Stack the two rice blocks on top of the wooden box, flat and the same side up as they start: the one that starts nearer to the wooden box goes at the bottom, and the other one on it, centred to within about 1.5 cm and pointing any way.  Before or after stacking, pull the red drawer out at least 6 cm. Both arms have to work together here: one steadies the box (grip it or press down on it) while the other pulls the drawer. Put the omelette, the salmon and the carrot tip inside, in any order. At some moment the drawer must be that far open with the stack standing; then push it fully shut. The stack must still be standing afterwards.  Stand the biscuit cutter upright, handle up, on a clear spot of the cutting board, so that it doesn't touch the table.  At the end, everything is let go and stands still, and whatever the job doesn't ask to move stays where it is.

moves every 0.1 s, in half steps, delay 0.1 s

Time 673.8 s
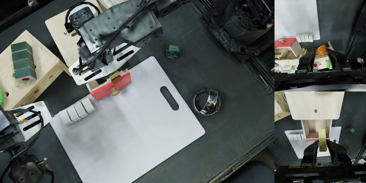C577 R481648294501600508587495549023 L435643263493599510412499452034

R483484487494500506490
R487482487496498508490
R489482487496498508490
R491480489496498508490
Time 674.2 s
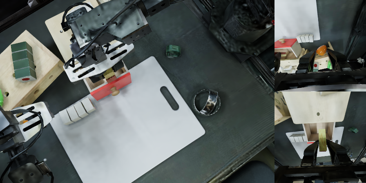C577 R479649294502600505588496547023 L435643263493599510412499452034

R491480489496498506490
R494484492
R498488494
R500490496
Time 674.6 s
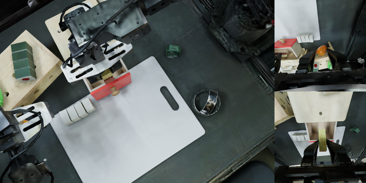C577 R478648293500600503588498548023 L435643263493599510412499452034

R498490498
R500494500
hold
hold
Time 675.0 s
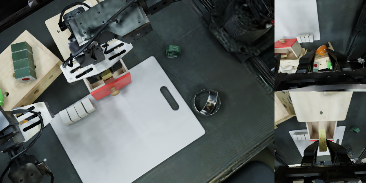C577 R477647292499600503588499548023 L435643263493599510412499452034

hold
hold
R493520514504500502490
R487540523506500502490
R480554539508500502490
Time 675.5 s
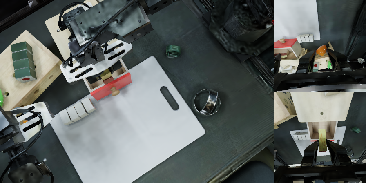C577 R477647293498600503587501549023 L435643263494599510412499452034

R479564549510500501490
R485578547512502499490
R490584535512502499490
R499584520510502499490
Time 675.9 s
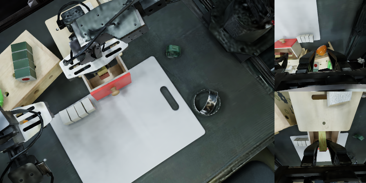C577 R473655298493600507587502550023 L435643263494599510412499452034

R503580514510502499490
R506558508508502496490
R508538506506500496490
R510526505504500494490
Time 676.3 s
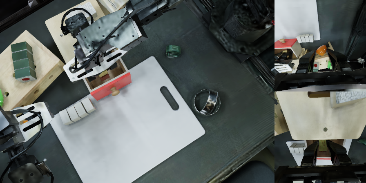C577 R472663300492599510587502549023 L435643263494599510412499452034

R510524507502502494490
R510524507502502494514
R510522507502502494514
R508518506502502496511
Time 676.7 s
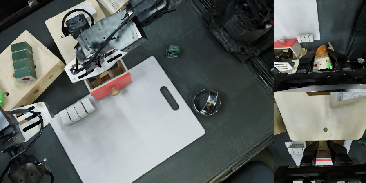C577 R472664300492599511587501549030 L435643263494599510412499452034

R504512504
R502506502
hold
hold
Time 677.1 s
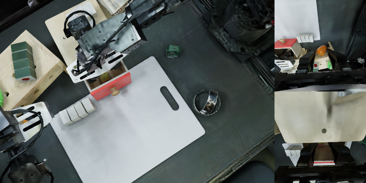C577 R473666300494599512587500549036 L435643263494599510412499452034

R502474498
R502450496
R515408485500506502500
R528372474500510506500
R571390454502520508511
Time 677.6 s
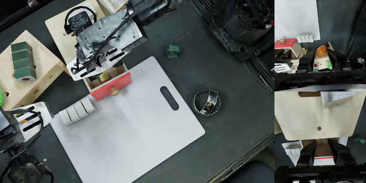C577 R476660300497599514589496546036 L435643263494599510412499452034

R608422442502526508511
R634456438504528506507 L530496526
R644472443506530504500 L559492554
R645478447506530504500 L585492577
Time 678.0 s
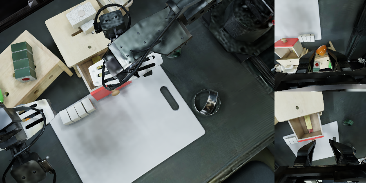C577 R494648291496598517596499528047 L438642265494599510412500452034

R645482447506530502500 L597494588
R645482449506530500500 L605492592
R647484447506530500500 L606490595
R649490449506532498500 L604494596
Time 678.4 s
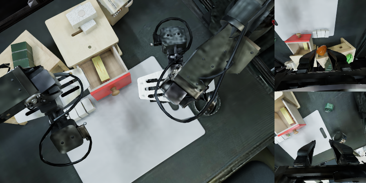C577 R519646281498598521600500507047 L456641281494599510412499452034

R649496451506530498500 L602496596
R616524473506524498500 L575516581500498500490
R583552493504518498500 L552536565
R540542502502510498500 L526528538
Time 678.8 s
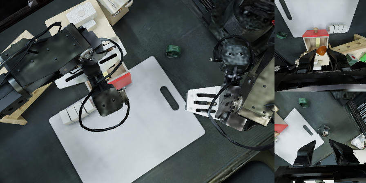C577 R542648274502597525599501488047 L472643296493599510412498452034

R518522503 L511510517
R508508500 L504494502
R506506500 L504492500
R506504500 L504492500
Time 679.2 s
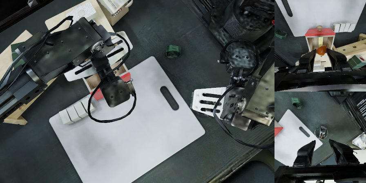C577 R545651275503597525599501485047 L473646300492599509413498451034

R506504500 L502494500
R506504500 L502496498
R504502502 L502496498
R504502502 L502496500
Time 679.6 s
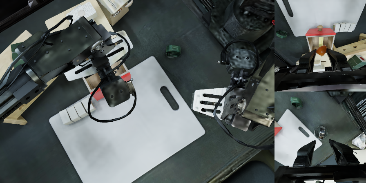C577 R545652274504597525599500485047 L474646300493599510413498451034

hold
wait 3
L500530500
L498564504
R497526510500502500500 L494590502
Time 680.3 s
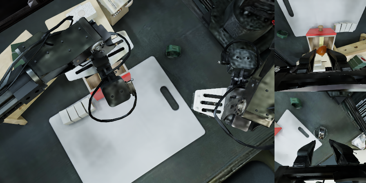C577 R546652275504597525599500485047 L474647300494599510412500452034

R499554522 L492602504
R497562524 L490592503
R493554522 L486580503
R491530513 L484554501
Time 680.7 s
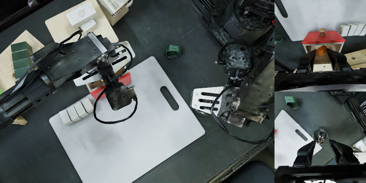C577 R546660277504597526599500485047 L475661301495599511412501453034

R494512506 L486534499
R494502502500502500461 L488520499498496504514
R494502502500502500461 L488518499498496504511
R494500502500502500475 L488516499498496504508
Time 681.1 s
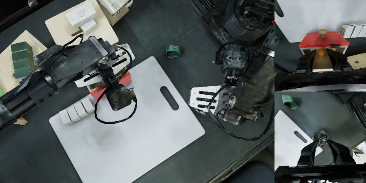C577 R546662279504596526599500485027 L474664301495599511412500453040

R494500502500502500490 L488514499
R494500502500502500490 L494508500
R496498500500500500490 L496504500
L500482498
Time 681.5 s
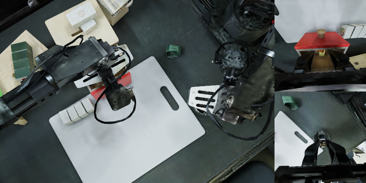C577 R546663279505596526599500484020 L473666301493599510412499452044

L502458498
L500414494
L500376494
R492474494498494500490 L473364476504502494518
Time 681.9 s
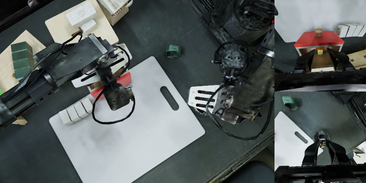C577 R546663279505596526599500484020 L472661300490599508413495451044

R489448487498486500490 L442370462504502494518
R444438467498468502490 L417388451504504494511
R401436446496454502490 L399404448
R368460436498448502490 L393414447
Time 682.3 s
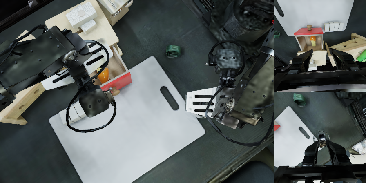C577 R540656275502596527600499499020 L461641294492599509413498451061

R358480435500448502490 L393420445
R395512452498456504490 L407430448
R434534468498464504490 L419440453
R471538480498478504490 L452464471
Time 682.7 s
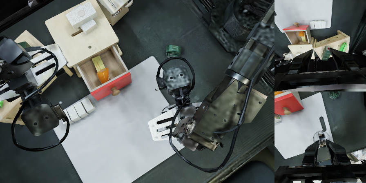C577 R520655267494596526596498529020 L443628285493599510413499451061

R489532487498490502490 L481484487
R494516494 L496498494
R498506498
L502498496
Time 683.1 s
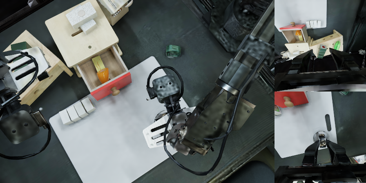C577 R517660264492597525594499535020 L439625283493599510413499451061

L502498496
hold
hold
hold
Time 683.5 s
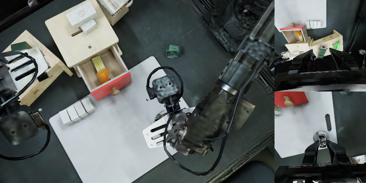C577 R517660264492597525594499535020 L439625282493599510413499452061

hold
hold
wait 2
R500502498
R500508498
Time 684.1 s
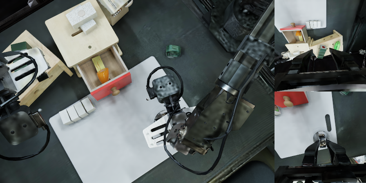C577 R517660265492597525594499535020 L439625282493599510412499452061

R500506500498500502520
R500504500500500502520
R502500500500502500514
hold
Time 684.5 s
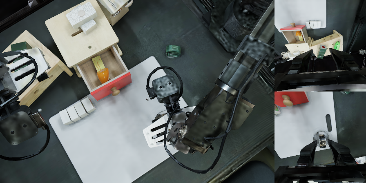C577 R517661265491597524593500536038 L439625282493599510412499452061

hold
hold
hold
R500476498
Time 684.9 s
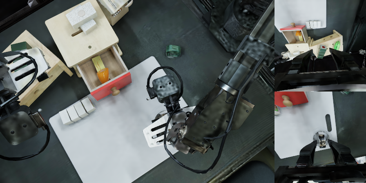C577 R517661265491597524594499535038 L439625282493599510412499452061

R500454498
R463438508512494507500
R427432520525490514500
R390462535535488518511
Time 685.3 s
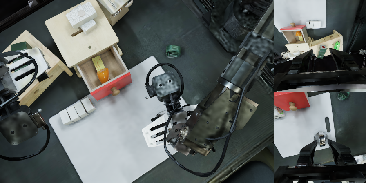C577 R515655266490595529593499537038 L439625282493599510412499452061

R367498550543488519511
R364532562545488521507
R370546564545486523500
R402560562539486520500
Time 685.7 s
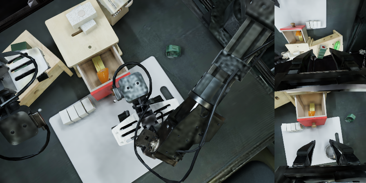C577 R494655275476583550590499544049 L439625282493599510412499452061

R426568558533488518500
R460546536519492511500
R483528519510496505500
R494510508
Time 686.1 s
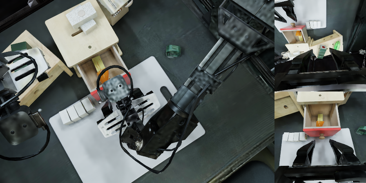C577 R483663283466572561587500549049 L439625282493599510412499452061

R498508506
R498506504
R498504506
R498504504
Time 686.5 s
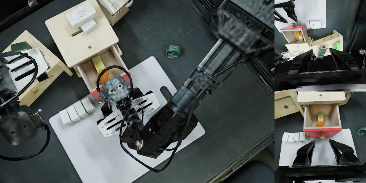C577 R483664283465571561587501549049 L439625282493599510412499452061

R500504502
R500504502
hold
hold
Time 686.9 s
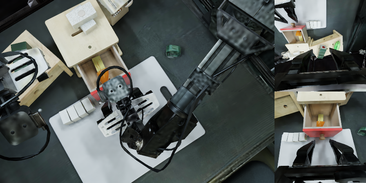C577 R483664283465571561587500549049 L439625282493599510412499452061

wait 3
R489500517
R478500537
R466498558
R460494568
R456488571
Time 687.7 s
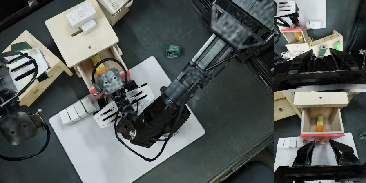C577 R479666290466571562587499549049 L439625282493599510412499452061

R454484571
R456484571
R458484566
R467484550
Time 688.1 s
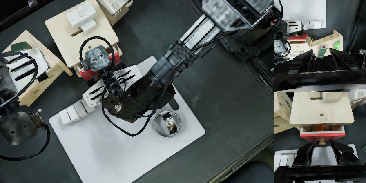C577 R472667303467571562587499549049 L439625282493599510412499452061

R474484538
R485486517
R490484505
R494484502
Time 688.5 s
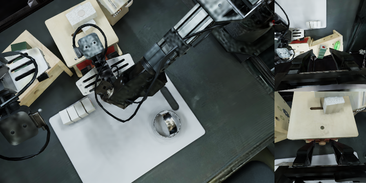C577 R469667309467571562587499548050 L439625282493599510412499452061

R494484502
R496484502
R494484504
R503472490
R510460475
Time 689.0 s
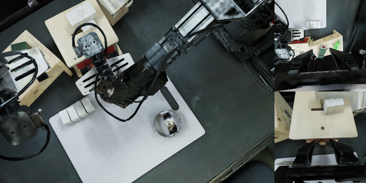C577 R469666309466571561587499549050 L439625282493599510412499452061

R517446455500500502512
R522436435498498502512
R517454443498498502507
R509474458
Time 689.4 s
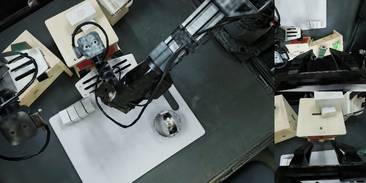C577 R471658305467570563588499548060 L439625282493599510412499452061

R501490478
R499496484
R499496484
R501496484
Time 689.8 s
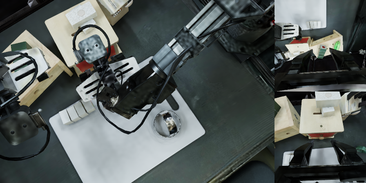C577 R472656303467570563588499548061 L439625282493599510412499452061

R501498486
R501498488
R500500492
hold
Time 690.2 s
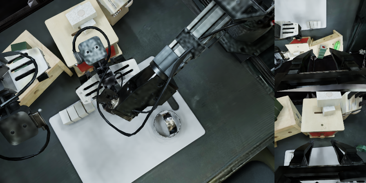C577 R472656301466571562588500548061 L439625282493599510412499452061

hold
hold
hold
hold
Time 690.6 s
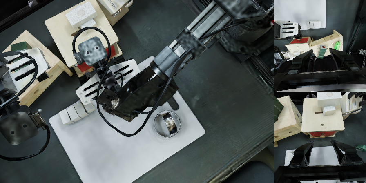C577 R472656301466571562587500548061 L439625282493599510412499452061

hold
hold
hold
hold
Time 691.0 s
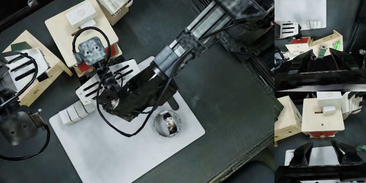C577 R472656301466571562587500548061 L439625282493599510412499452061

hold
hold
hold
hold
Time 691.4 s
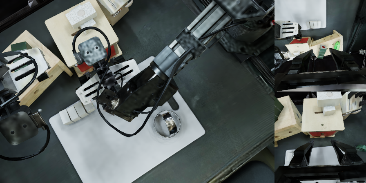C577 R472656301466571562587500548061 L439625282493599510412499452061

done
